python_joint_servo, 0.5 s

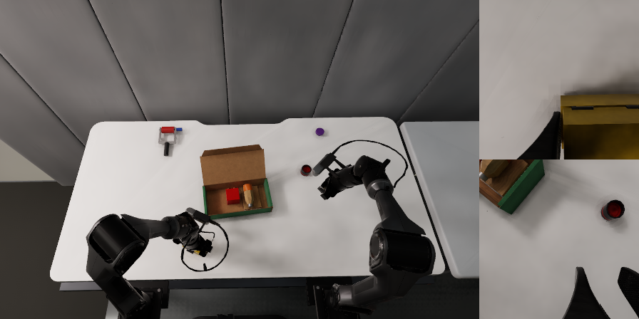R joints -10 96 -62 18 50 -66, 346 -288 151, 24 24 -94, 72 -69 0, 38. L joints -40 100 -34 11 26 -25, 177 152 18, 0 1 -100, -42 -91 -1, 72. Camera -46 5 1025, 49 -1 -87, 0 -100 1
right.servo_j([-0.166, 1.667, -1.075, 0.318, 0.876, -1.153])
right.gripper.move(0.038)
left.servo_j([-0.699, 1.744, -0.600, 0.195, 0.460, -0.445])
left.gripper.move(0.072)

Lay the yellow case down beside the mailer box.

right.gripper.move(0.037)
left.servo_j([-0.699, 1.750, -0.600, 0.195, 0.459, -0.445])
left.gripper.move(0.061)
